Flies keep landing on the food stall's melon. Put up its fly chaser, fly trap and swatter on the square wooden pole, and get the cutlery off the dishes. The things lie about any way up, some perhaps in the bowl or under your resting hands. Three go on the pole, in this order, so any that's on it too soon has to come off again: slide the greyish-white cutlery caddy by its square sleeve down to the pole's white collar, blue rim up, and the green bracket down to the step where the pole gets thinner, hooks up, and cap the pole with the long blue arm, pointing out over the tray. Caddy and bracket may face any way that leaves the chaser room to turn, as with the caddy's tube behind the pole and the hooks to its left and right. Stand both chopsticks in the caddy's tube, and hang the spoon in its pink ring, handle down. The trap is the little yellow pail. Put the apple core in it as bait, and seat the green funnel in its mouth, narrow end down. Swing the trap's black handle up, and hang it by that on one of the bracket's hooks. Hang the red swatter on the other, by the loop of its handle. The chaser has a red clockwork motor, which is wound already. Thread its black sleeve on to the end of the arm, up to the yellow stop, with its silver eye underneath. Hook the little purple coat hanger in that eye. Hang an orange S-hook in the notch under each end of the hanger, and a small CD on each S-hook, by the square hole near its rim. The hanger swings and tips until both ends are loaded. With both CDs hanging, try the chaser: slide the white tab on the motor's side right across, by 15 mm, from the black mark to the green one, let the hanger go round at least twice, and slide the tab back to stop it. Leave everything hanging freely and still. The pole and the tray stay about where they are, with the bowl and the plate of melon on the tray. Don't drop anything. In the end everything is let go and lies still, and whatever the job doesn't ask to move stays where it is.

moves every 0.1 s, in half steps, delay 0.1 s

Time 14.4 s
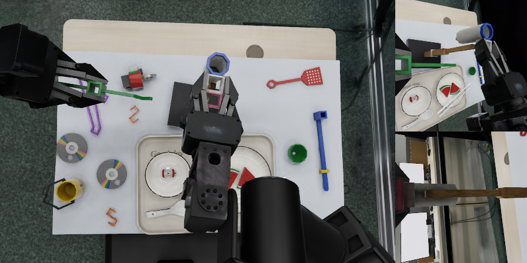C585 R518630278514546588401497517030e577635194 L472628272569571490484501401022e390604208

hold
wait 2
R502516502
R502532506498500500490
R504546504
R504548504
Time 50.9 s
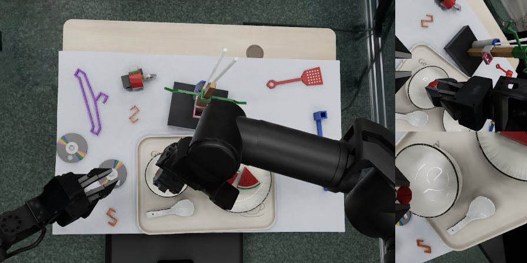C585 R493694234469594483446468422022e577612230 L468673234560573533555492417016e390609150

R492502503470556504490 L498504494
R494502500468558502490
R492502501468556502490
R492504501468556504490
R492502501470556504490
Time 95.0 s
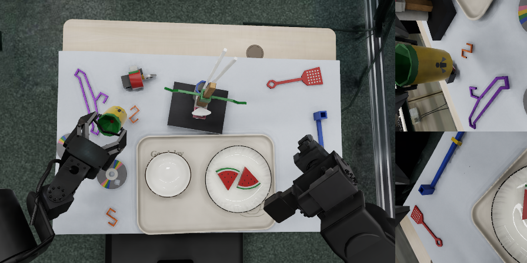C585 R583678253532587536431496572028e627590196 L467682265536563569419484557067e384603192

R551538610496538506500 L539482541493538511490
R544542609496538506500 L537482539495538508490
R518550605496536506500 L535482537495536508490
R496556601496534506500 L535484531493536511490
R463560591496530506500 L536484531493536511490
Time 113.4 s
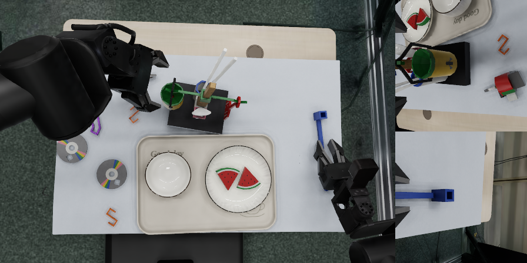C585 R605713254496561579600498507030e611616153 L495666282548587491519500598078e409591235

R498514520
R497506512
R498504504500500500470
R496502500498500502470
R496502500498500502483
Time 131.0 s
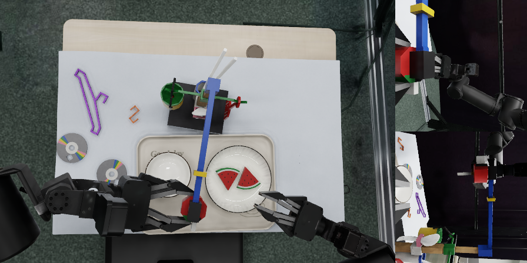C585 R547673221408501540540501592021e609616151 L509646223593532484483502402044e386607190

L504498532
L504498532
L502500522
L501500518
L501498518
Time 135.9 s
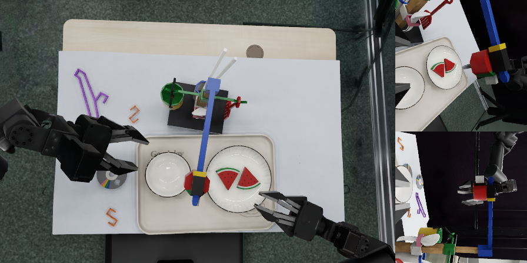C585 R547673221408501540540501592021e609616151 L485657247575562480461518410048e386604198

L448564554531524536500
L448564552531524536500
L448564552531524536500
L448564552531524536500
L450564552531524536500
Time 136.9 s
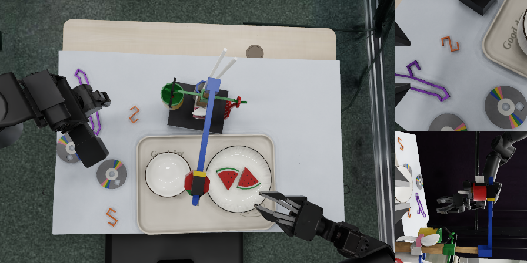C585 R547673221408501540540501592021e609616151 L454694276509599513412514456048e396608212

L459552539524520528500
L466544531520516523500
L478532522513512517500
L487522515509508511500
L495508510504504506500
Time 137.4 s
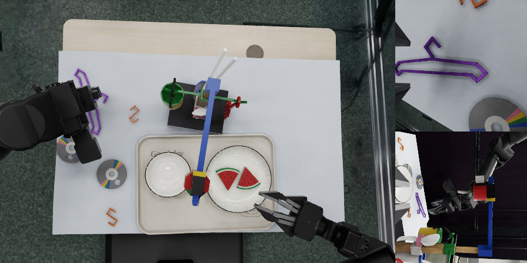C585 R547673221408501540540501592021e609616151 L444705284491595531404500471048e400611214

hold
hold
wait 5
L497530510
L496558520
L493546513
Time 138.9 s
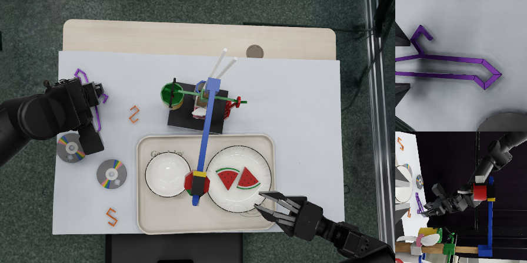C585 R547673221408501540540501592021e609616151 L443718289490594532404499472048e409615218

L500502502500500500460
L500502500500500500465
L500502498500500500475
L500500498500500500475
L500502498500500500475
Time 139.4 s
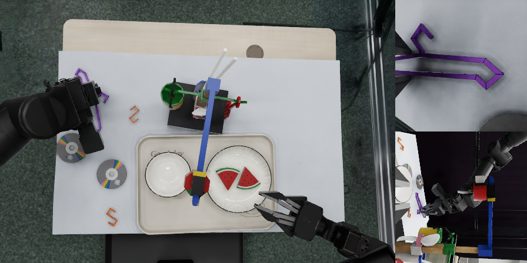C585 R547673221408501540540501592021e609616151 L443718289490594532404499472026e409615218

L498488498
L498474498
L498448502
L500428506
L501450508
L502482506
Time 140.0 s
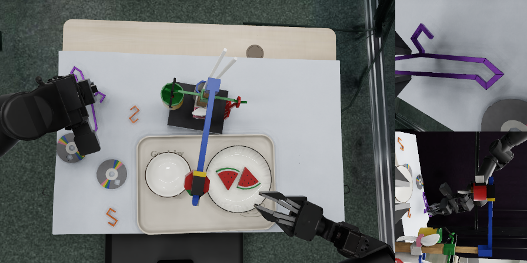C585 R547673221408501540540501592021e609616151 L443708289489594532404499472026e404611217

hold
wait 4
L515492489499500488490
L531484480498502478490
L542470467497504466490
L553460454497504456490
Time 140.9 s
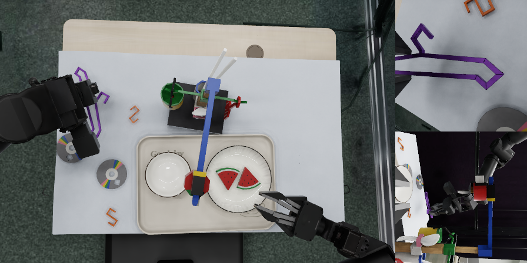C585 R547673221408501540540501592021e609616151 L448704286502595531404511473026e400609214

L550452446498504450490
L552450440496504444490
L547450436496504444490
L545450438496506446490
L549452436494506448490
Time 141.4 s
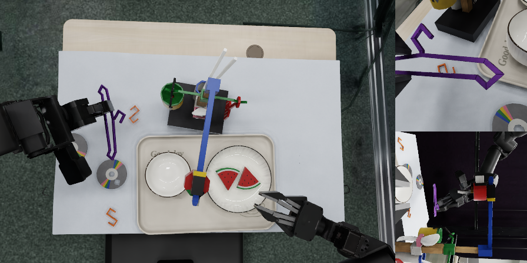C585 R547673221408501540540501592021e609616151 L461692274544585529418551475026e389604204

L552450440496504446490
L564454441496504446490
L570458443494504448490
L586458447494506450490
L595460453494506452490
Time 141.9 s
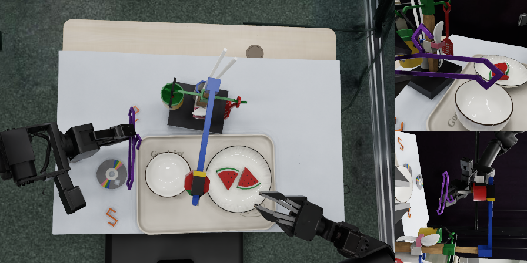C585 R547673221408501540540501592021e609616151 L479677257584550522455586476026e386604197

L607464460496504452490
L614470463497504456490
L602478468495504466490
L587484477496502474490
L561490485499502482490
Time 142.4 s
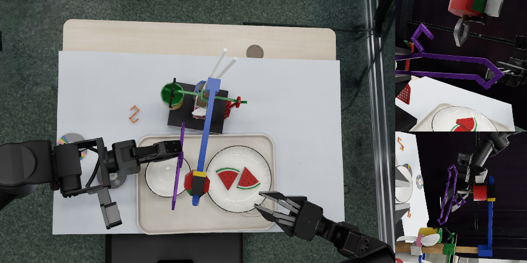C585 R547673221408501540540501592021e609616151 L504668249597517519488596475026e395615198

L543494489499502488490
L520500494
L508502495
hold
hold
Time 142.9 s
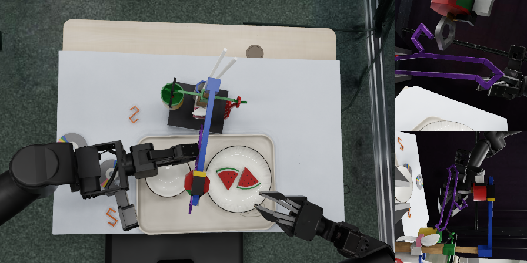C585 R547673221408501540540501592021e609616151 L513667247598508518497597474026e400620199

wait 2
L499500490498502502490
L497496484498504504490
L492494481500504504490
L492494481500504504490
L495500482
L497500486
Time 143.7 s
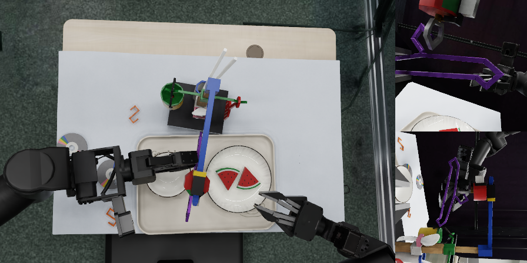C585 R547673221408501540540501592021e609616151 L512666243598511515493596474026e398619198

L497502490
L497504490
L497506488
L497506490
L500502498514500497490
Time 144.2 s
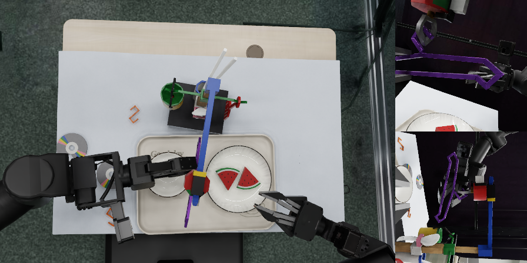C585 R547673221408501540540501592021e609616151 L512667240598511514493596474026e397619196

L500500504530500494490
L501498508534500493490
L501498512534498493490
L501498508518498497490
hold
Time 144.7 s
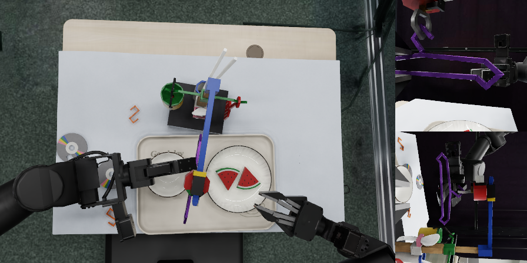C585 R547673221408501540540501592021e609616151 L512667241599503516498600498026e398620195

hold
hold
L500500502500500500514
L500500502500500500514
L500500502500500500512
hold
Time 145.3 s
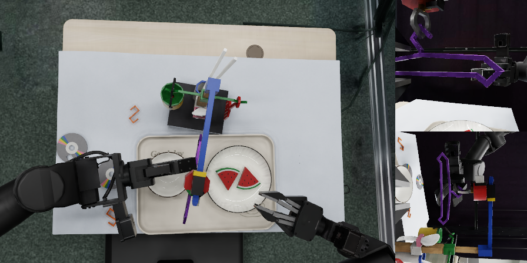C585 R547673221408501540540501592021e609616151 L512667241599503516497600499037e398620195

hold
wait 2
L480498498
L463498493
L471502494
L477502492
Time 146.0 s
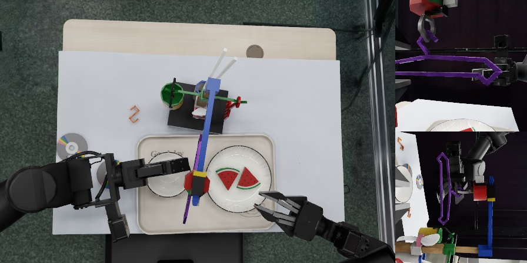C585 R547673221408501540540501592021e609616151 L508666241599503516498600499038e396618194

L473500492
L471502492
L479500494
L483502493
L485502493
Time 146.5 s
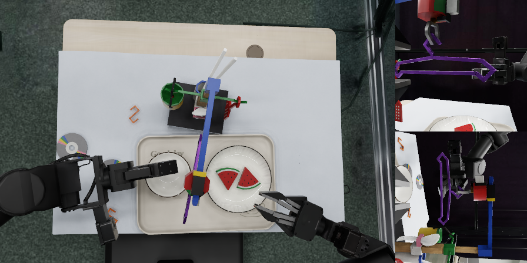C585 R547673221408501540540501592021e609616151 L502666240599502516498600499038e393615193

L485502493
L486500495
L486500495
L492500495
L496502496
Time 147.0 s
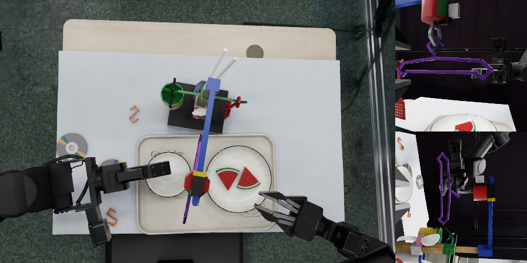C585 R547673221408501540540501592021e609616151 L499666239599503516498600499038e391613192

hold
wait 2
L491512489503504512500
L480524479504510524500
L470534470507516536518
L463542463511518545518
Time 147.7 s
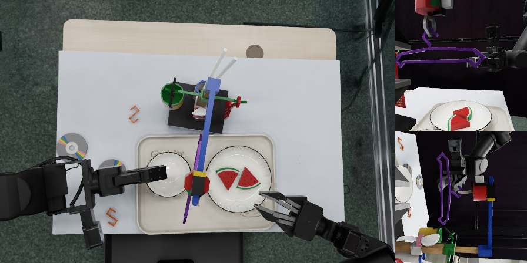C585 R547673221408501540540501592021e609616151 L496670236598515512485599501041e389610192

L457546457512522553511
L454548451512524557500
L452546455514524555500
L454546451512524555500
L456546453512522555500
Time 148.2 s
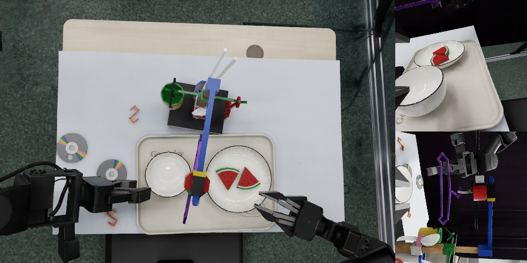C585 R547673221408501540540501592021e609616151 L483685225578562498439577519055e383602192

L458544455512522553500
L458544453512524551500
L460544455510524551500
L460546455510522551500
L464544455510522549500
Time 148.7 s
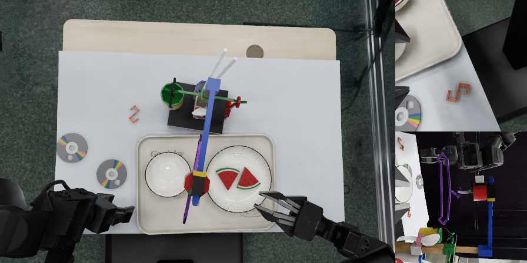C585 R547673221408501540540501592021e609616151 L469698214535593495415534541055e385605194

L471538458507520542500
L477532462505516534500
L482524471504510526500
L490516477501508516500
L495508486501504508500
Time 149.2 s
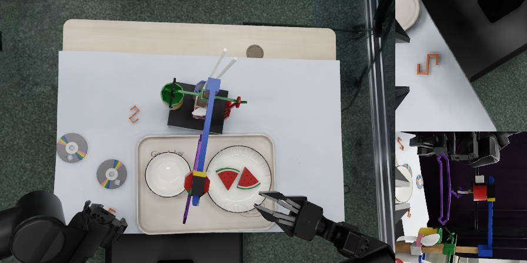C585 R547673221408501540540501592021e609616151 L461706207502600500416502554055e392613196

L499504492
L502502494
L502500496
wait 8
L502530500
L502560500
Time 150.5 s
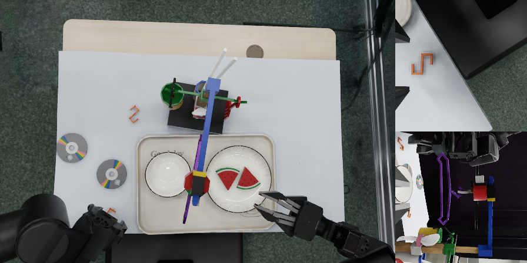C585 R547673221408501540540501592021e609616151 L461708206500600500417500555055e393615196

L500550496
L498534498
L498532500
L498522500
L498510498
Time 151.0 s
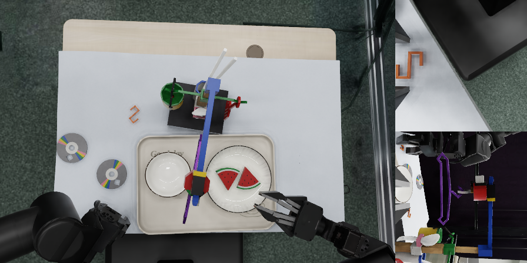C585 R547673221408501540540501592021e609616151 L461718205500600500417500555055e397618195

L500504502500500500460
L500502500500500500460
L500502500500500500460
L500502500500500500466
L500502500500500500466
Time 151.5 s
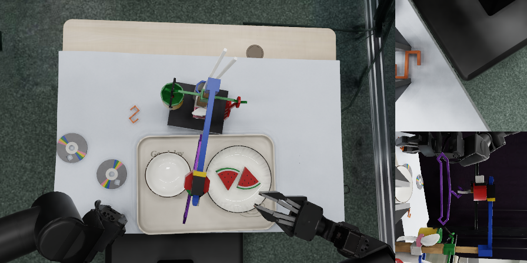C585 R547673221408501540540501592021e609616151 L461719205500600500417500555035e397619195

L500502500500500500466
L500488500
L500474500
L498448502
L499430508
L499456510
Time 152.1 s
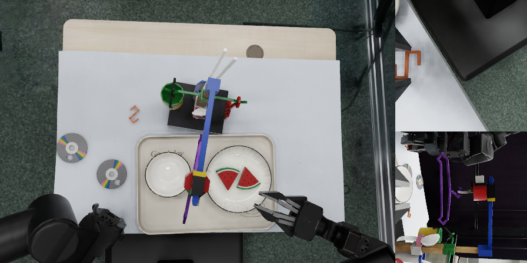C585 R547673221408501540540501592021e609616151 L461711204499600499417500555035e395617195

L499486510
L498498506
L498498506
L498498504
L498498504
L498498506
L498498506
L498498506
L498498504
L498498504
L498498506
L498500506
R484506495492504501500 L511492511507500491490
R465512489484508501500 L521482516515500483490
R438516477476512504500 L536472519520498474490
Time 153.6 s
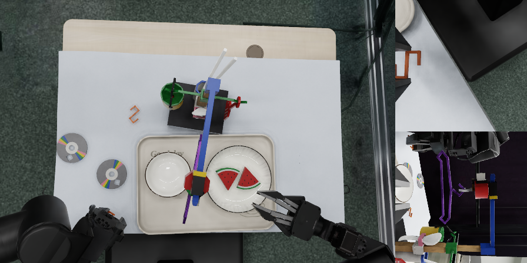C585 R545674221409503542542504591021e609616150 L463707206504600503417502555035e392614194

R419522470468516504500 L546464525525498466490
R403524463462518505500 L554458526531498462490
R399524462460520505500 L554456526531496462490
R395522462460522507500 L558458520529496460490
R395522462460522507500 L556458520531498460490
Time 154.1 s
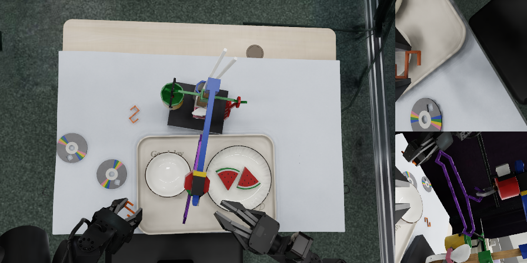C585 R526680216417514554555529578021e606615141 L476698214533591527418513555035e386608187

R409518467466516507500 L556460518531498460490
R426514474472514504500e451506462 L554462518529496460490
R449510484480510502500e460504469 L543470515524498468490
R465506487486508503500 L537478511520498474490
R486504495492504501500 L527484510515498481490
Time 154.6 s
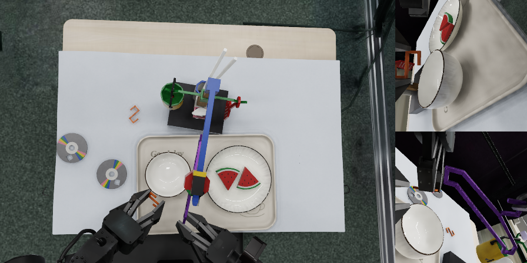C585 R504686209425528560565551557021e594617132 L492686221562559552424527560035e385609180

R494500494 L518492505509498487490
L506496506506500494490
hold
hold
hold
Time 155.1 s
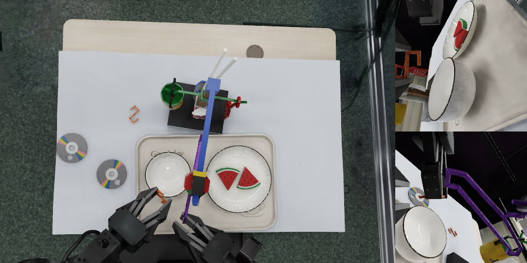C585 R503686208426529560565553555021e592617131 L495684222566550556427530561035e387611178

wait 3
R485506515502500500500
R474512526504500498500
R470508530
R483504517
R487504513
R485508513
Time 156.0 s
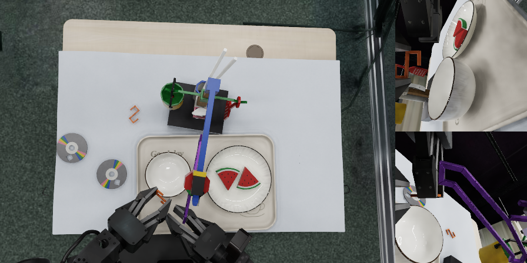C585 R499688212426529560566551555021e589621133 L495684222566550556427530561035e387611178

R483504515
R487504513502500498500
R489504511
R487504509
R487504511
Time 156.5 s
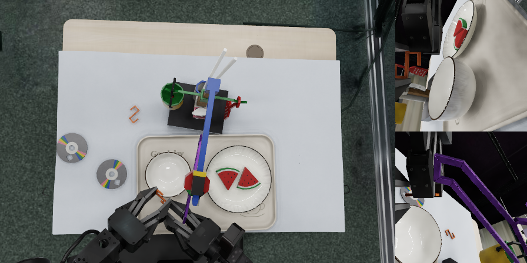C585 R496689215426530561566551555021e586623134 L495684222566550556426530561035e387611178

R489502509
R492502507502498500478
R496500502502498500478
R498500502500500500489
hold
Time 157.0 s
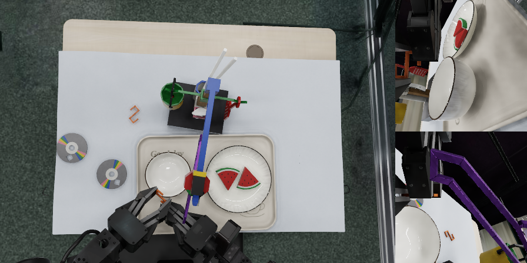C585 R494690216426530560566550556003e585624135 L495684222566550556426530561035e387611178

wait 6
L502500498500500500514
L502500498500500500512
L502500498500500500510
hold
hold
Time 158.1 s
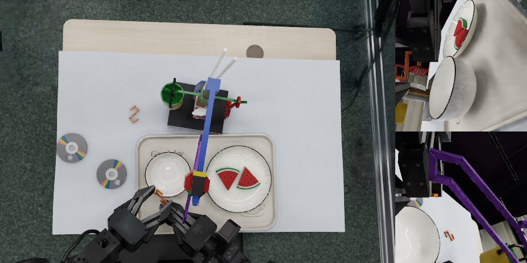C585 R494690216426530561566551556003e585624135 L495684223566550556426529561046e387611178

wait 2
L489492487
L476484478
L459474465
L453464457
L470480470
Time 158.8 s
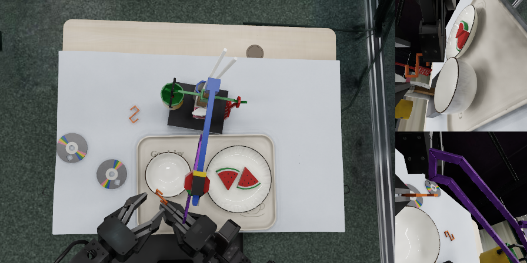C585 R494690216426530561566551556003e585624135 L489680218566550556426529561046e383606177

L491496489
hold
hold
R507496514508492501497 L489504513492492503500
R516494529516486501497 L476508528485484507500
R532494550524478498497 L468512553479474512510
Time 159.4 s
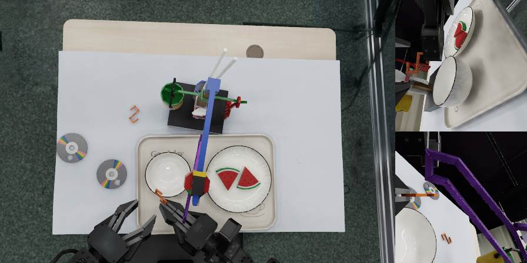C585 R494689217424528559564550559003e585624136 L486679216564552556425531558046e381602176

R539492561530472498497 L465514567475468512510
R548490577534470497497 L472516578473466512507
R546490579536468499497 L475522586469462514500
R548488583538468499497 L481524594469460514500
R548490583536468497497 L483526596471460512500
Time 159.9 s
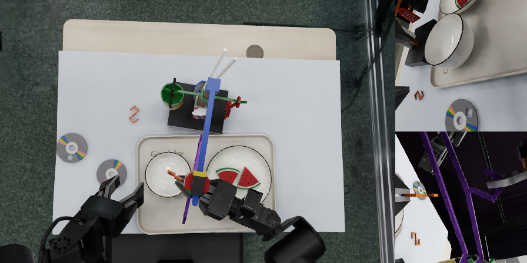C585 R503686231410513542544530584003e591630153 L477686230539575553408531523056e382604181

R544492573530474498497 L487530597471460512500
R535492564526480500497 L487534597469458512500
R521494542518486501497 L491536597467456509500
R515496533510492499497 L491538595465456509500
R505498516 L489538591464456507500
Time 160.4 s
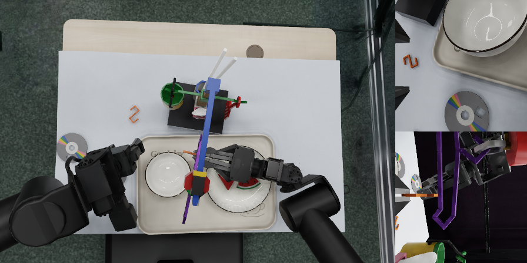C585 R513684246402505522522505597003e590634173 L472697253509595531405518473056e397618195

R501500508 L487536587464454505500
L485532569468462502500
L488524557474470500500
L489516539482478501500
L494508529490484501500
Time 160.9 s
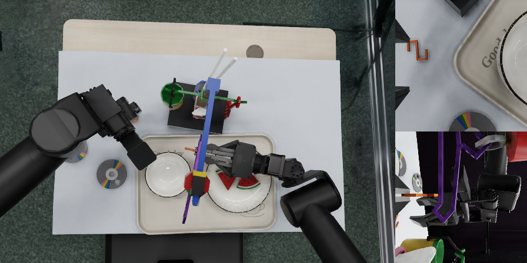C585 R513684248402505521521504598003e589634175 L470706269500600503420502440056e413624209

L497504514494492500500
L499500508
L500498504
L502496502
L502496502
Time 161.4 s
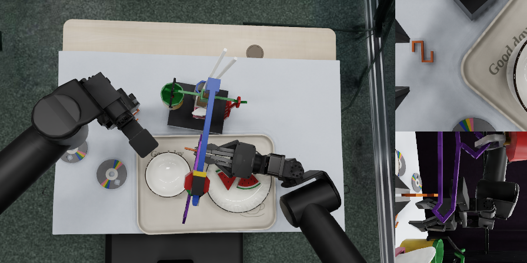C585 R513684248402505521521504598003e589634175 L469707271499600499423499436056e417624212

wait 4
R502488500
R502478500
R506476500502502498497
R508478499
R514486497
R518494497
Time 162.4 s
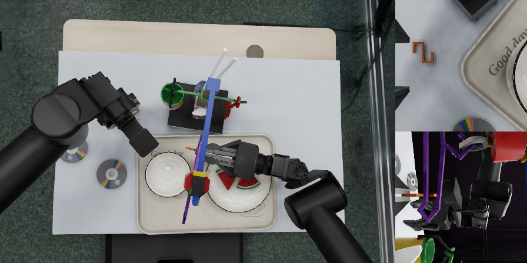C585 R514678248402505521522503598003e593632173 L469707271499600499423499436056e417624212

R520500494
R518500495
R518502501
R516502505
R513506513
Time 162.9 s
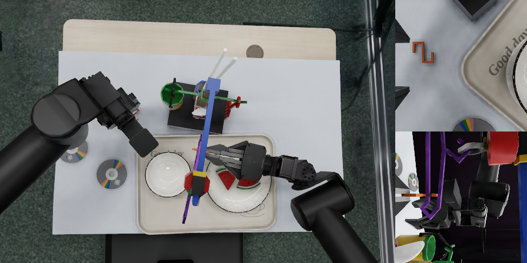C585 R518678247402505521522504598003e595631172 L469707271499600499423499436056e417624212

R509506517
R508508519
R507510517
R505512508
R500512498
